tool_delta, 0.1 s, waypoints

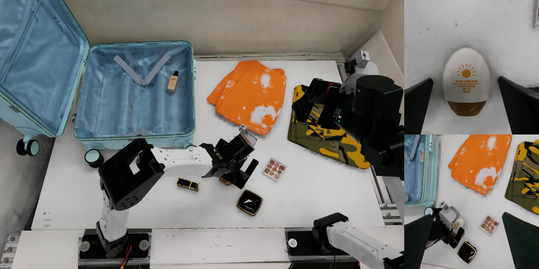R 261 594 433, -20 44 87, 95 30 7, 95. L 83 935 415, 33 84 42, 79 0 -61, 91. Camera 955, -1 86 51, 100 1 0

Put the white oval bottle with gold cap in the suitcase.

R500500500 L498500500500499501501
